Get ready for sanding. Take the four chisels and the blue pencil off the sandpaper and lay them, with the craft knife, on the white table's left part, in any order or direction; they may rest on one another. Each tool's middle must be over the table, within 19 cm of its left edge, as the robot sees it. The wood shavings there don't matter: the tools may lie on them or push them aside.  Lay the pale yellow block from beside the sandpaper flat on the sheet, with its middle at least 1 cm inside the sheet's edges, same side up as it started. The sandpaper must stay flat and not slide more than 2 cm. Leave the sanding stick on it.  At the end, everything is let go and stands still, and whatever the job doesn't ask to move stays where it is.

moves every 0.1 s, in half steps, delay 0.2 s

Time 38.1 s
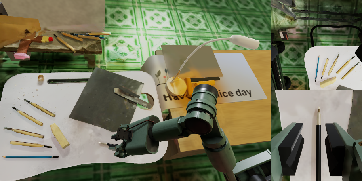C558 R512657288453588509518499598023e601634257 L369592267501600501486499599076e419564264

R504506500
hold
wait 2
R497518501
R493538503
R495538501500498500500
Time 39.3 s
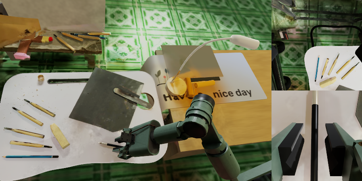C558 R512668288453588507517500599023e607637251 L369592267501600501486499599076e419564264

hold
hold
hold
R500500500501500498477
R500500500501500498477
R500498500502500501487
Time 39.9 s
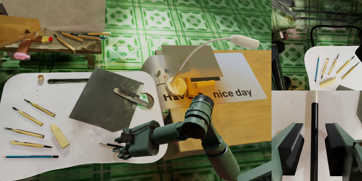C558 R512669287453588507517501599014e607637250 L369592267501600501486499599076e419564264

R501500503500500500494
R500502500500500500494
R500498500500500500494
hold
hold
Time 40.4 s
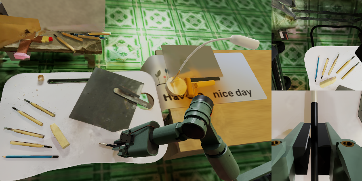C558 R512669288453588508517500599007e606637251 L369592267501600501486499599076e419564264

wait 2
R500486500
R500472500
R483450497
R466432494502498501494
R420448485502494501494
R383472477500492500494
R366488472500490500494
